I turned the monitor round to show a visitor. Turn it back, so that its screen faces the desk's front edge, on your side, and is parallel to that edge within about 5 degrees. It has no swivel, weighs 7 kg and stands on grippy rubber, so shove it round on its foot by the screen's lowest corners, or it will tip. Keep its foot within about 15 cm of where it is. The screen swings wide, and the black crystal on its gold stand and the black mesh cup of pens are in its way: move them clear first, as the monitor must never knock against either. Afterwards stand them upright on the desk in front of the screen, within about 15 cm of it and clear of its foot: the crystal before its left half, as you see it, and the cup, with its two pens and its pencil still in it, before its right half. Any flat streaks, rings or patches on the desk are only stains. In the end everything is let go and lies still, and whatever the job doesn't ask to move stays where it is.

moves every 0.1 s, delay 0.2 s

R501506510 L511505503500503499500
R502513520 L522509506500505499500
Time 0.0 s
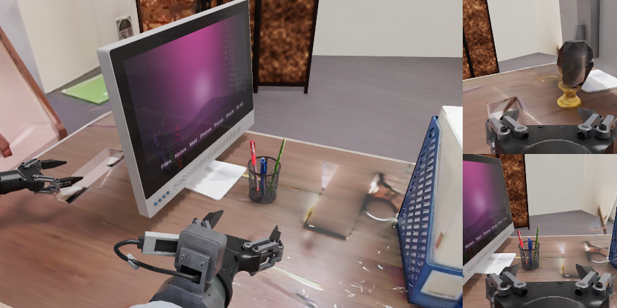C534 R510605356532530590594503465090e428611226 L404640438566529569572503431090e292615319

R501517528501500500500e522498501 L530513508500506498500e500514536
R501519530e526497500 L533515508500507498500e500514540
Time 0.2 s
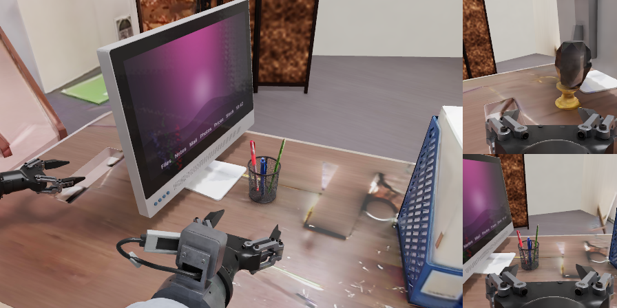C534 R510607359533530589594503465090e431612227 L408641439569528567570502428090e292617323

R499520527500500500500 L530516508501507499500
R501519528 L528513507500507498500
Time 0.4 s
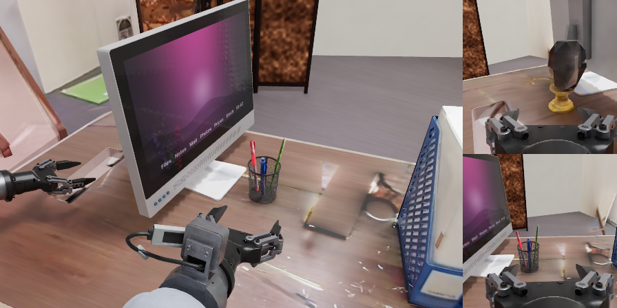C534 R511610365533529590593503464090e435612228 L414644441572527564566501425090e293620330

R502519531e524505512 L527513507500506498500
R502519530501500500500e526503511 L525512507500505499500
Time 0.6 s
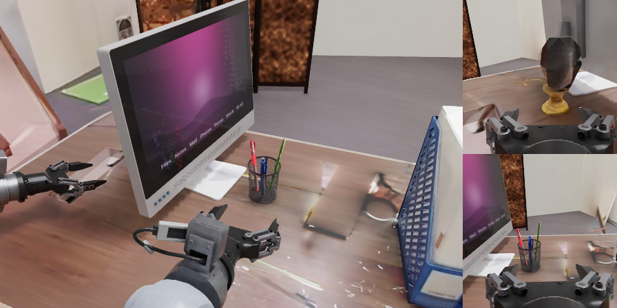C534 R511614371534529589593502464090e439613230 L420646442576525560562501422090e295622336

R501520529 L515509503500503500500e503504519
R501522530500501500500 L505504502e496499512
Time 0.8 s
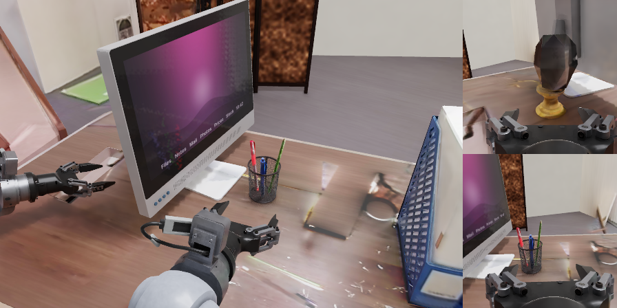C534 R512617377535528589593502463090e444615233 L425648443578524557559500419090e297624340

R502519530 L500502500
R501519530e516509521
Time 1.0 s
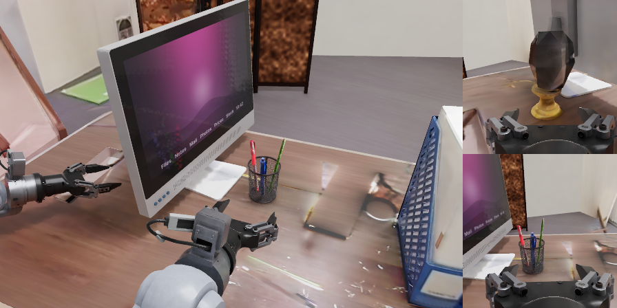C534 R513622383536528589593501463090e447617237 L427649443579524557558500419090e297625342

R503520531e517508522
R502520529500500499500
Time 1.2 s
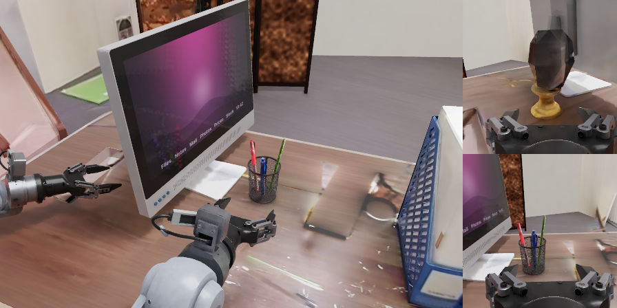C534 R513625389536528589593502462090e450619241 L427649443579524557558500419090e297625343

R502520530
R502521531501501500500
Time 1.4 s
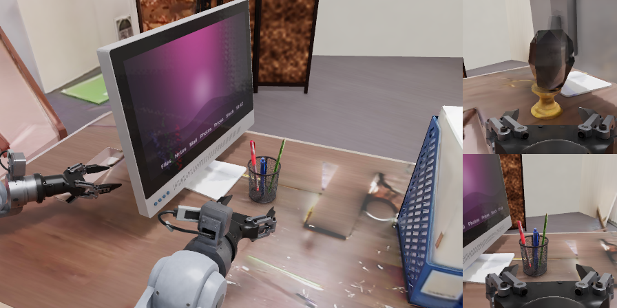C534 R514629395536527589593501462090e452622246 L427649443579524557558500419090e297625343

R503520529
R502521529
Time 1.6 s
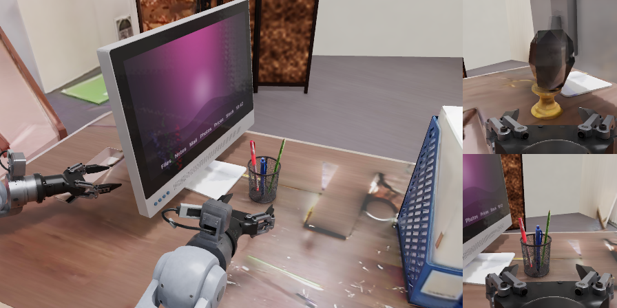C534 R514633401537527589592501462090e453624251 L427649443579524557558500419090e297625343

R503519528500501500500
R502517525
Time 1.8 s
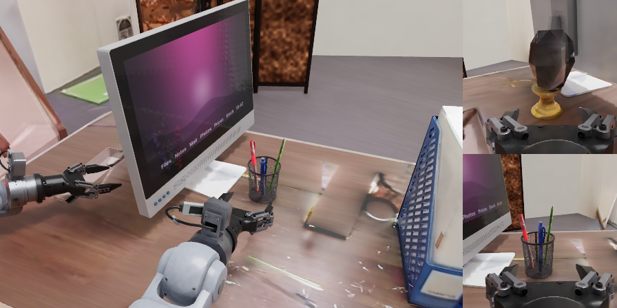C534 R515637407537526589592501461090e454627257 L427649443579524557558500419090e297625343

R501512518
R502510514
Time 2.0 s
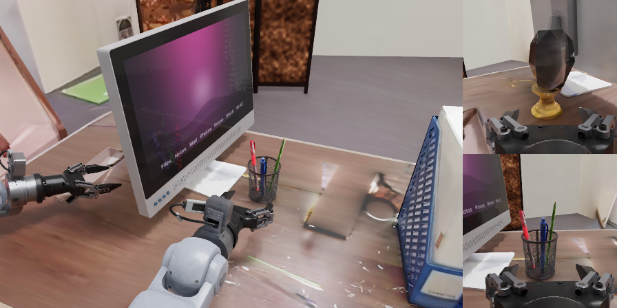C534 R515640412537526589592501461090e454628262 L427649443579524557558500419090e297625343

R502509513501501499500 Le497499504
R501508511 Le497499505
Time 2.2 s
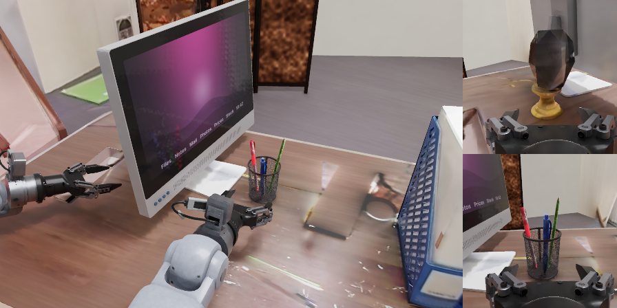C534 R515642415538526589592501461090e454629265 L427649443579524557558500419090e297625343

R500508509
R501505507
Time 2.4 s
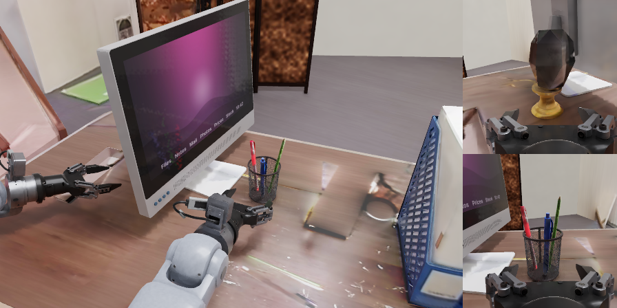C534 R515644418538525589592501460090e454630267 L427649443579525557558500419090e296624343

R501504507
R501504507
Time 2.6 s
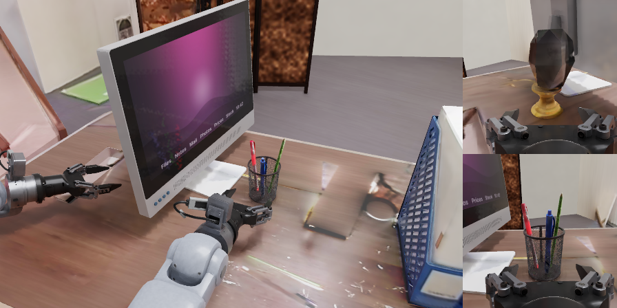C534 R516645419538525589592501460090e454630269 L427649443579525557558500419090e296624344

R501504507
R500504505
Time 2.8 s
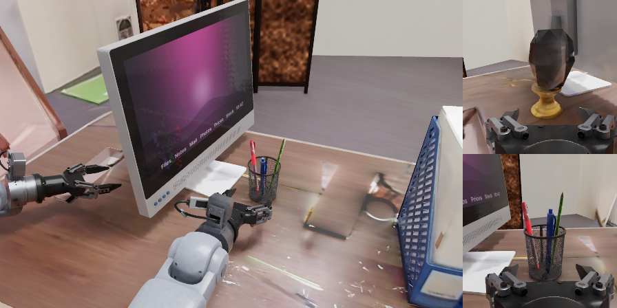C534 R516645420538525589592501460090e455630270 L427649443579525557558500419090e296624344

R500503503
hold
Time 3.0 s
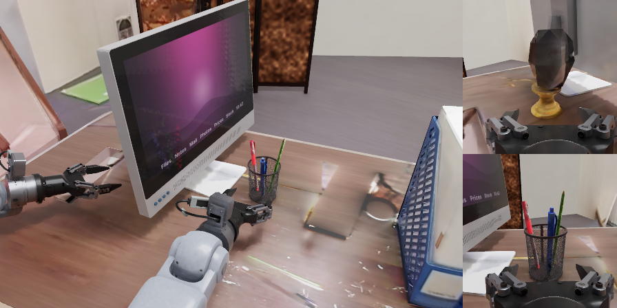C534 R516646421538525589592501460090e455631271 L427649443579524557558500419090e296624344

hold
hold
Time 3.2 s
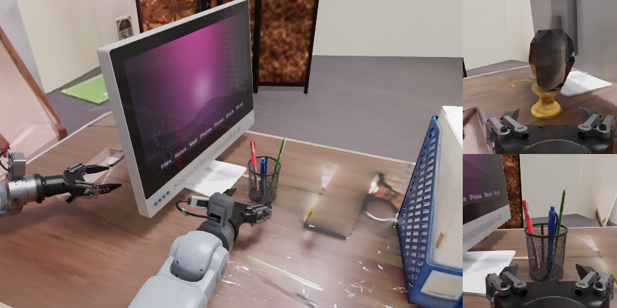C534 R516646422538526589592501460090e455631271 L427649443579524557558500419090e296624344

hold
R504502509 L510503507
R508504518 L519506514
R510505523 L524508517
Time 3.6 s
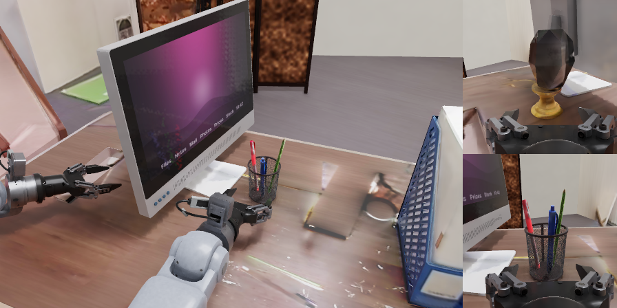C534 R517647423539525589592501460090e455631273 L428649444579524557558500419090e298625345

R511506524 L525510517
R511507524 L526510517
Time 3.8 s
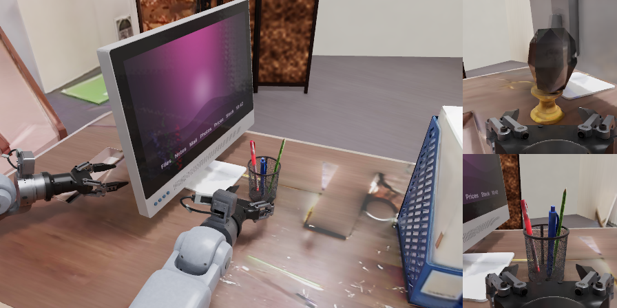C534 R519647428539525589592501460090e456631277 L433650448579524557558500419090e302628348

R510506523 L524510517
R506505514 L515507511e511504517
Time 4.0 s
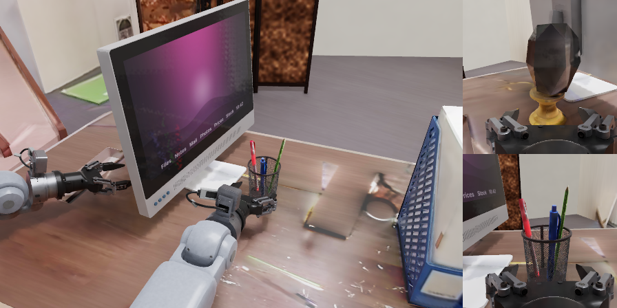C534 R521648433539525589592501460090e458631283 L438652451579524557558500419090e307630352

R506504512 L512506509e507502516
R506505513 L513507509
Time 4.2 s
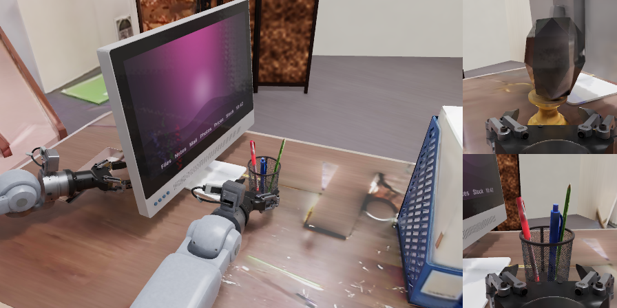C534 R522649436539525589592501460090e459631286 L442653454579524557559500419090e310631355

R505503513 L514506509
R504503510 L511505507
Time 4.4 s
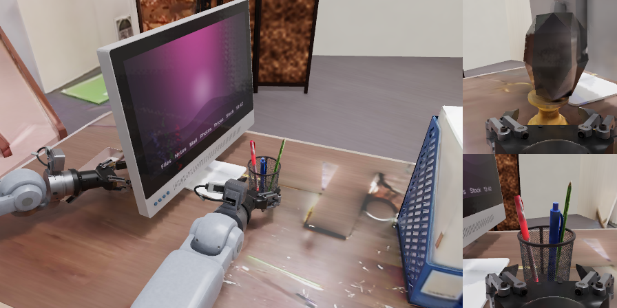C534 R524650439539525589592501460090e460631289 L444654456579524557558501419090e312632358

R504503508 L509504505
R503502507e509496504 L507503504e503500510
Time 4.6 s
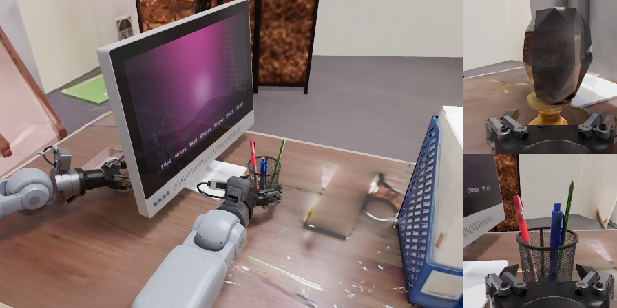C534 R525651441539525589592501460090e460630291 L446655457579524557558500419090e314632360

R502502506e509495503 L507503504e502499511
R503502505 L506503504
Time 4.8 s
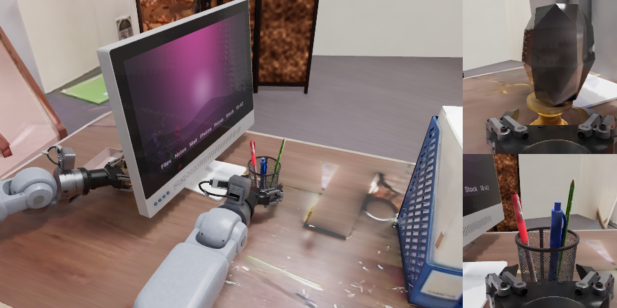C534 R525651442538525589592501460090e462630293 L448655458579524557559500419090e315632361

R502502504 L506504504
R502501505 L506504504
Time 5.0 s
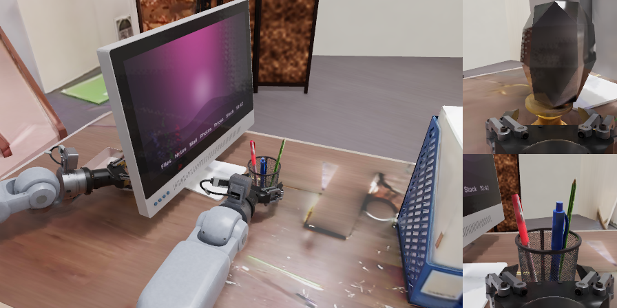C534 R526651443539525589592501460090e463629293 L449656459579524557558500419090e316632363

R501501504 L504503502
R500501501500500500486 L502501500499500499460
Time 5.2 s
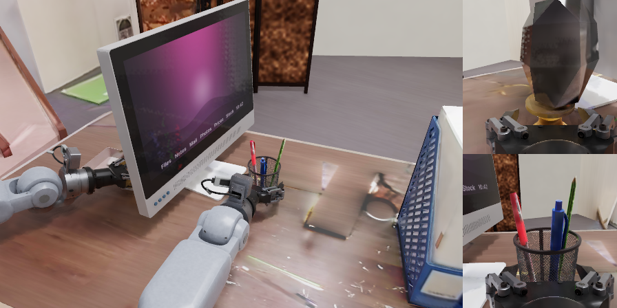C534 R526651444539525589592501460090e463629294 L450656460579524557558500419090e316632364

R500501500500500500486 L501501499499500500460e497499504
R500500500500500500490e504498498 L501501499500500500460e497498504
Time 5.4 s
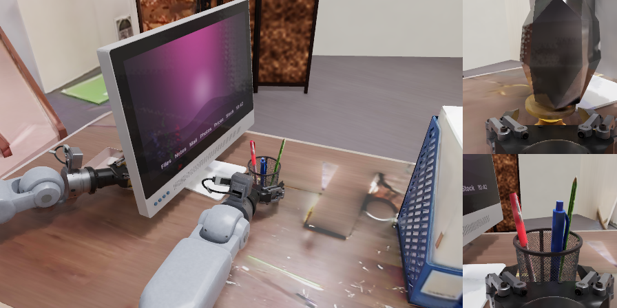C534 R526651445539525589592501460087e463629295 L451656460579524557558500419080e317632365

R500500500500500500495 L500501500500501500460
R500501500499500500495 L500501499500501500460
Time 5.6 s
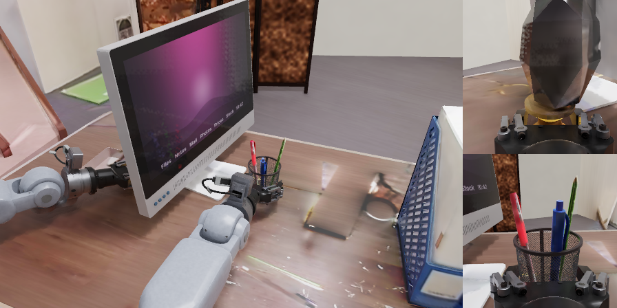C534 R526651445539525589592501460082e464628295 L451656460579524557559500419049e317632365

R500501500500500500495 L499501500500500500460
R500500500500500500505 L499501500500500500460
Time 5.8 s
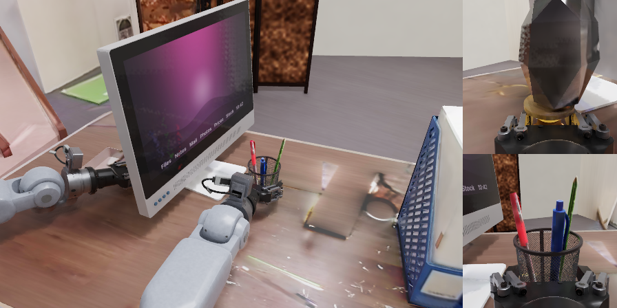C534 R526651445539525589592501460082e464628295 L451656460579524556558499419045e316632365

L499501500500500500460
hold
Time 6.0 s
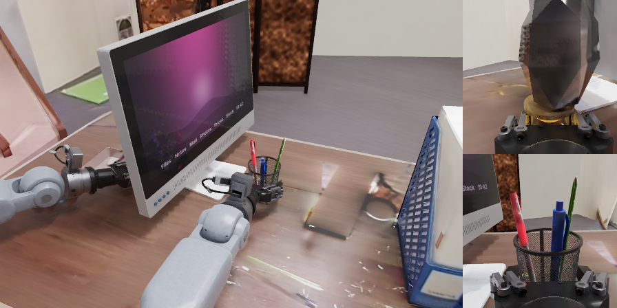C534 R526651445539525589592501460082e464628295 L451656460579524556558499419045e316632365

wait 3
R498491497 L496490501
R497482494 L492480501500499501490
R493481485 L479479504501497500490
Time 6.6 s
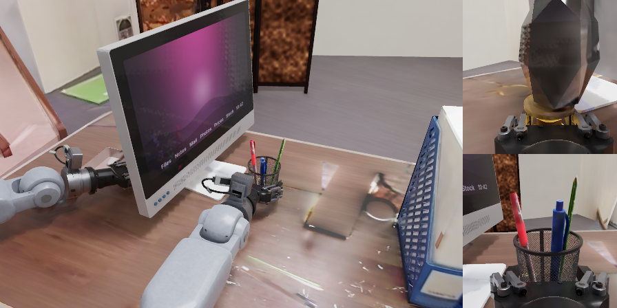C534 R526651444539526588592501460082e464628294 L450656460579525556558499418045e315632365

R489487477 L471478506502495498490
R488494478 L474478507503496497490
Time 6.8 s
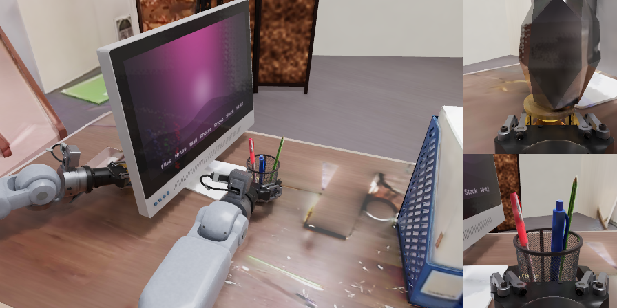C534 R525647442539526589592500460082e464628291 L446657460577528557559500420045e312631364

R488495478501499500500 L476478506503497496490
R487494474 L473478506503496496490
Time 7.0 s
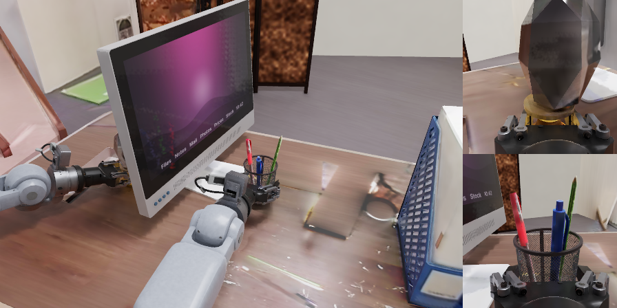C534 R522647437539526588592500460082e463629286 L438657461575529560563500422045e308630362

R487497473 L472479506503496497490
R486497475 L472479507503496497490
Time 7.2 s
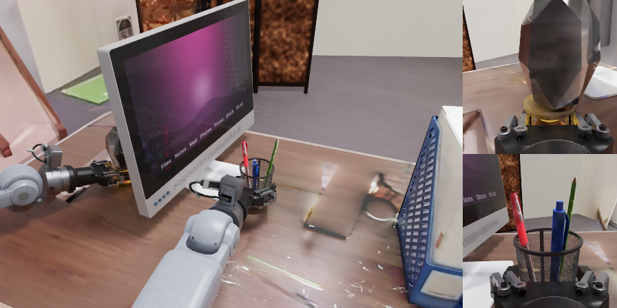C534 R519646432538526589592501461082e461629280 L432657461573529562565500424045e305629359

R487496474500499500500 L470478507503495496490
R488496475 L471479508503495497490
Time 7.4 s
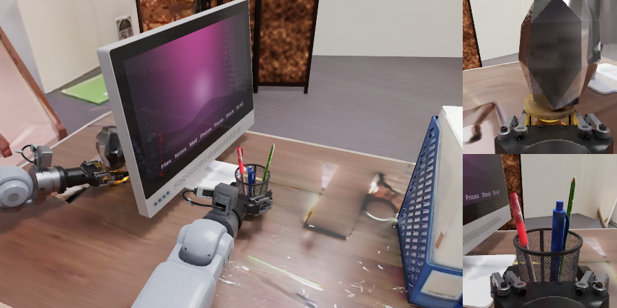C534 R516646427538526589592501461082e460629274 L426656462571529564567500425045e301627357

R489496479 L471479507503496497490
R490497481 L470478507504496497490
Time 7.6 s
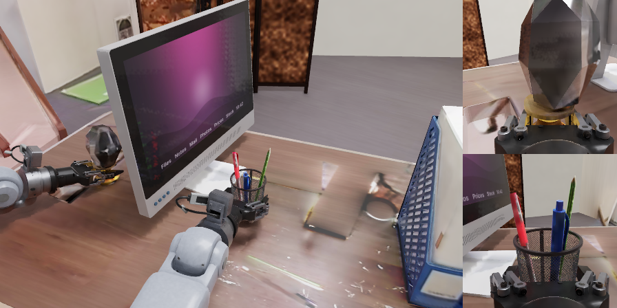C534 R514646421537527589592500461082e459629269 L418657463569529567570500428045e297625354

R492496483 L472479508504496497490
R497496491 L472480507503496497490
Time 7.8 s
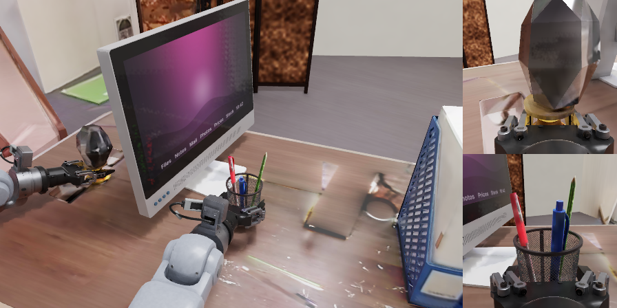C534 R511647417537527589592501462082e457628265 L411656464567529569572500430045e294623351

R499496498 L470480508503496497490
R501496500 L471480508504496497490
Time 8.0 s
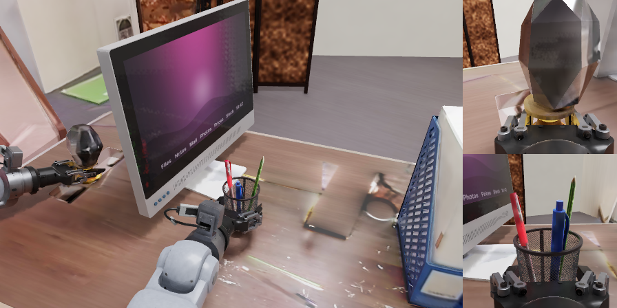C534 R510647415537527589592501462082e456627262 L405656465564529571574500433045e291621349

R502496500 L472480507504496497490
R502496500 L471480506503496497490
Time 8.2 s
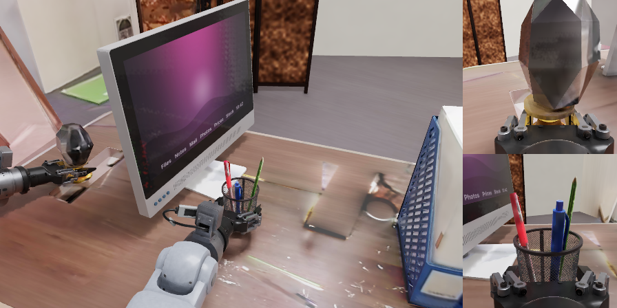C534 R510647415537527589592501462082e456627262 L397656466562529573576500436045e288619346

R502496500 L472480507504496498490
R501498500 L472480508504496498490
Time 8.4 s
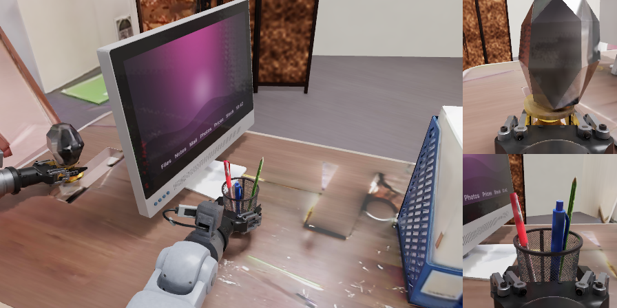C534 R510646415537527589592501462082e456627262 L391656466559529575579499438045e286617343

L474480507504497497490
L476480508504497498490
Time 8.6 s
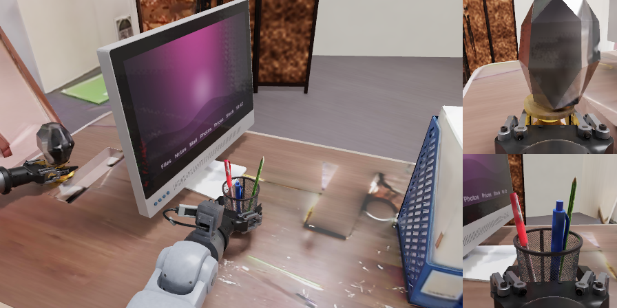C534 R510646415537526589592501461082e456627262 L384656467557529577581500441045e284615341

L487482506504498498490
L493486505503499498490
